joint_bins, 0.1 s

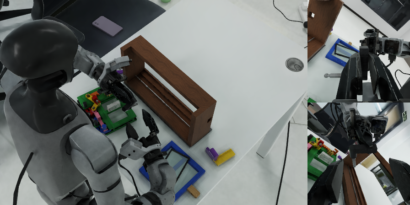R joints 2 -29 7 14 -6 -75 32, 186 -71 150, 37 91 16, 54 -35 76, 65. L joints -53 66 -69 -17 -88 8 -34, 210 -23 167, -1 -99 -11, -83 -5 56, 12. Camera -168 -475 1054, 40 38 -84, 69 -72 0

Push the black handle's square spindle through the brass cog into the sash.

128 128 128 128 128 128 128 212 128 128 128 128 128 128 128 0
